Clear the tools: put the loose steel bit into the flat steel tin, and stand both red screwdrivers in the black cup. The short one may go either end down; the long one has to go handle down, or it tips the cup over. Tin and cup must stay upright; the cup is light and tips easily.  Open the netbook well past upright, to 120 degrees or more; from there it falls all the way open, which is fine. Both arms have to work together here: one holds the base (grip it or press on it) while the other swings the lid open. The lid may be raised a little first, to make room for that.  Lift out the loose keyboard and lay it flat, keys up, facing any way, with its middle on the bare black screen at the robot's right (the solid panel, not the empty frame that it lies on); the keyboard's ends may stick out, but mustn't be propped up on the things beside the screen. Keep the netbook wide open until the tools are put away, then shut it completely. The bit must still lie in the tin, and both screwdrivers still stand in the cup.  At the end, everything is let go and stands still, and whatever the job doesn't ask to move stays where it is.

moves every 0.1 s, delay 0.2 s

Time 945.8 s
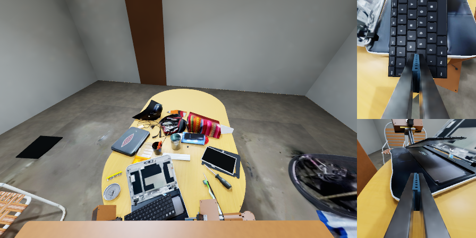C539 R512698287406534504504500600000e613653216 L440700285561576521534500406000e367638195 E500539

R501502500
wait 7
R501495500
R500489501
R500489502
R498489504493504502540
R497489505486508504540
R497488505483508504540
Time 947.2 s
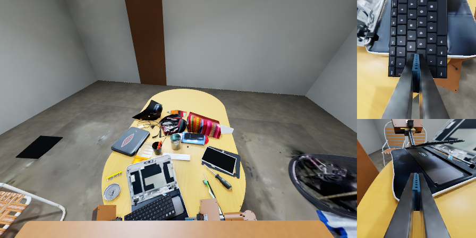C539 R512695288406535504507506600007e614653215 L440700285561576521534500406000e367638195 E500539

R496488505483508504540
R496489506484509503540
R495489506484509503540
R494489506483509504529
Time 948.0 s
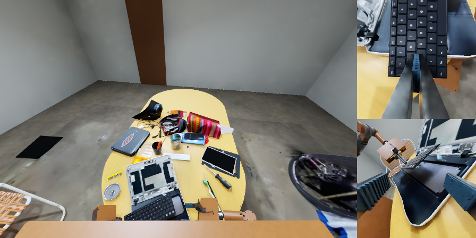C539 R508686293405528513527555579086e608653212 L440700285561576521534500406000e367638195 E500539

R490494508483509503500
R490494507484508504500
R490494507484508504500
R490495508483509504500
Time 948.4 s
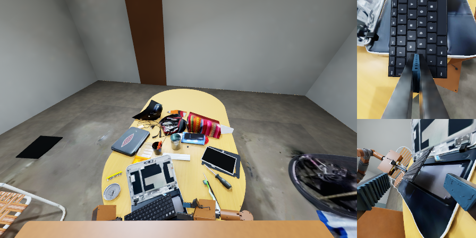C539 R504684297406527518533574559086e604654211 L440700285561576521534500406000e367638195 E500539

R489494508483509504500
R489494508484509503500
R490494508484509503500
R489496507484508504500 Le495498502
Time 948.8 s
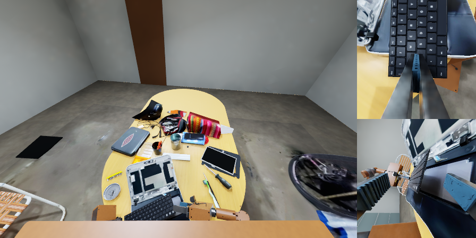C539 R500682300407528524535588533086e598654210 L440700285561576521534500406000e367638195 E500539

R487497506485508504500 Le495498502
R491498503491505502500
R491501500
R488503501
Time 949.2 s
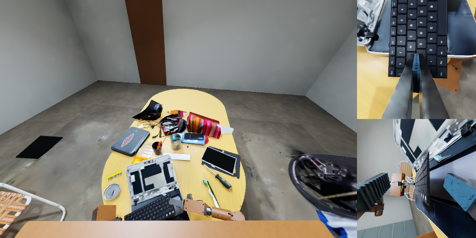C539 R495681302408529528533594512086e593654209 L440700285561576521534500406000e366638196 E500539

R487504500
R487504500
R486504500
R486504500
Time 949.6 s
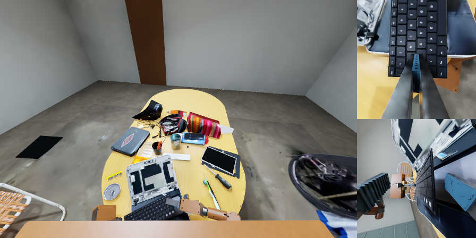C539 R491683302409529528533594511086e589654209 L440700285561576521534500406000e366638196 E500539

R488503500
R494501500500500500460 L497495499500500500538
R499500500500500500460 L493490497500500500538
R500500500500500500460 L492490497500500500531
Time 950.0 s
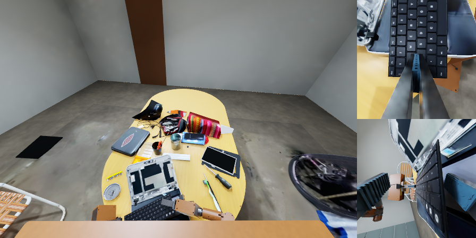C539 R486684302409529528533594511076e586654210 L440700284561577521533500406007e365637195 E500539

R500500500500500500460 L492489497500500500519
R500500500500500500460 L492488497500500500507
R500500500500500500461 L495493498
R500500500500500500473 L494494498
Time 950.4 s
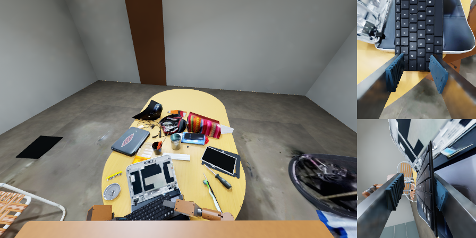C539 R486684302409529528533594511027e586654210 L436695283561577521533500406038e362634194 E500539

R500500500500500500485 L490493496
R500500500500500500495 L488493496
R500500500500500500495 L489493495
R500500500500500500495 L489493496
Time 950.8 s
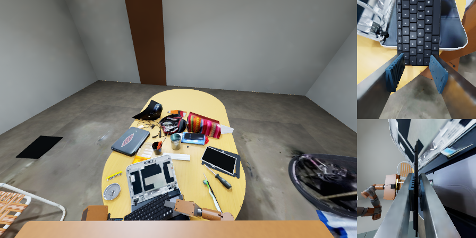C539 R486684302409529528533594511005e586654210 L432693282561577521533499406038e358631193 E500539

L491494497
R501495501 L496497498
R502492501
R503491501
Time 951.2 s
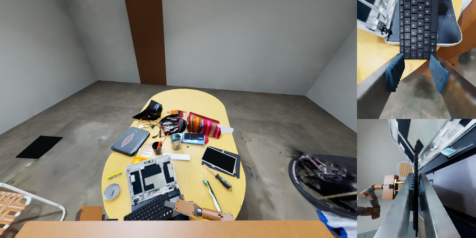C539 R486684302409529528533594511005e586654210 L429691281560577521533499406038e355628192 E500539

R502492501
R502493501
R502493500
R502495501
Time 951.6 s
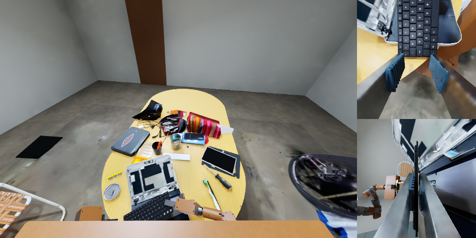C539 R487680303409529528533594511005e586654210 L429691280560577521533499406038e354627192 E500539

R501495501
R501495500
R501495500
R501496501
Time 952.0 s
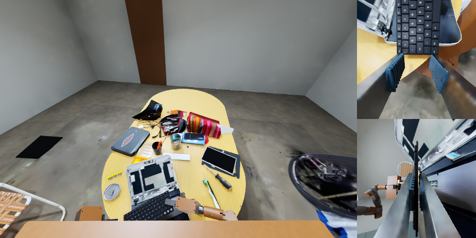C539 R487678303409529528533594511005e587654210 L429691280560577521533499406038e354627192 E500539

R501496501 Le496498503
R501497500 Le495498503
R501497500
R501497500
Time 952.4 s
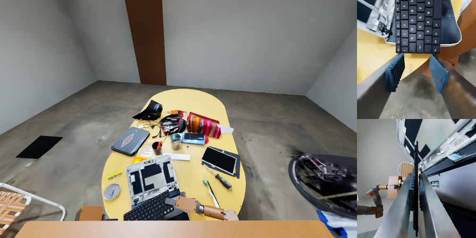C539 R488676303409529528533594511005e587654210 L429690281561577521533500406038e354627192 E500539

R501496500
R501497501
R501497501
R501497500
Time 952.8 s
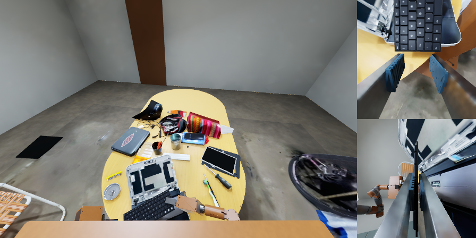C539 R488675303409529528533594511005e587654210 L429690280561577521533499406038e353627193 E500539

R501497500
R501496500
R501497500
hold
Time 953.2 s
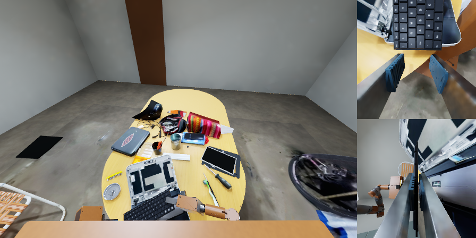C539 R488674303409529528533594511005e588654210 L429690280561577521533499406038e353627193 E500539

hold
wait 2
R507500502e503500500
R526501505498501501495e510500499
R550502509496502501495e520499497
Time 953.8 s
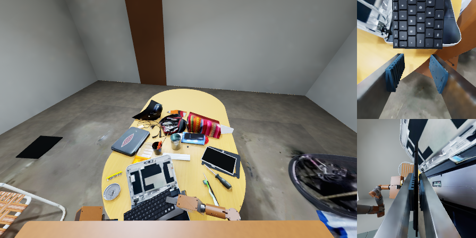C539 R489673303409529528533594511005e589654210 L429690280561577521533499406038e353627193 E500539

R572499510496502500495e528497496
R588493509497502500495e535496494
R597485506498502501495e539493494
R599477500e541491493
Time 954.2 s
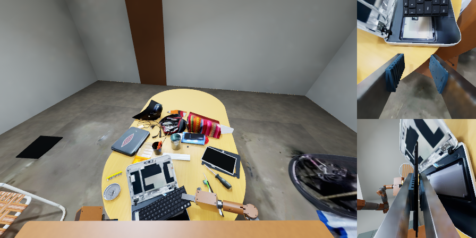C538 R519665310409529528531595505005e601647212 L430684283561577521533499406038e355621195 E500539

R594471495502501499495e541489493
R583467490504500498495e538488494
R569468487504498498495e533489496
R551474488504498498495e525491498
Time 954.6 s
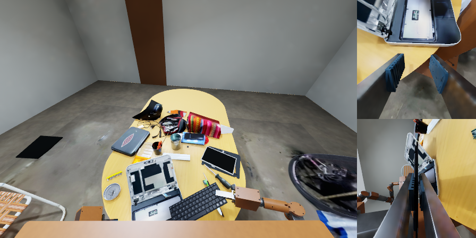C538 R558653307409528529531595507005e616644209 L430684283561577521533499406038e355621195 E500539

R529485493503499498495e515494498
R510495497e506498499
R502499500
hold
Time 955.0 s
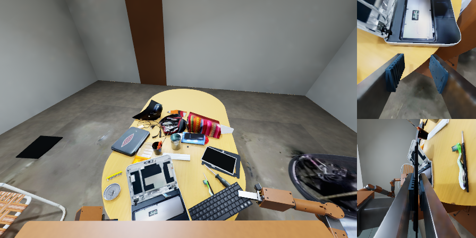C538 R572645304409529529533594512005e624641208 L430684283561577521533499406038e355621195 E500539

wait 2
R504503512500504500495e496502503
R516509543502515499495e485509512
R532516578503526499495e471516524
R547521599503534500495e461519536
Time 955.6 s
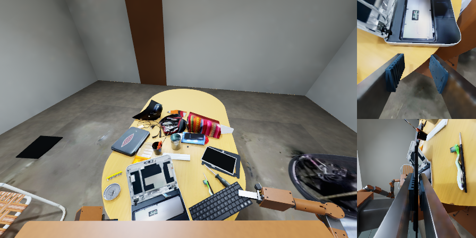C538 R575648311412530537535593509005e620643212 L430684283561577521533499406038e355621195 E500539

R556525602502538501495e454518542
R557529591501536503495e452514543
R549530573499531503495e456509541
R535526552498524503495e464505534
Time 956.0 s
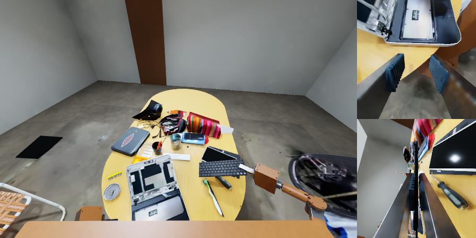C538 R599659353444528578536593492005e605648225 L430684283561577521533499406038e355621195 E500539

R518517529499514502495e477502521
R505506511499505501495e491500509
R500501502
hold
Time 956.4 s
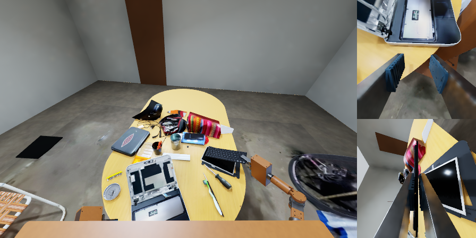C538 R608668367463530588530593481005e594650236 L430684283561577521533499406038e355621195 E500539

hold
hold
R500506501
R500511503
R499514503
